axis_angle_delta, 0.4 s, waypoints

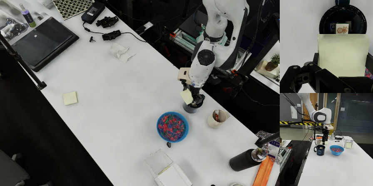R 445 138 153, 0 0 -100, 35 94 0, 80. Camera 1008 279 1188, -35 -30 -89, -66 75 0

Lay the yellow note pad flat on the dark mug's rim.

position: -3.3 2.6 -0.7; rotation: -0.06 0.12 -0.99 2.1; gripper: 6.4
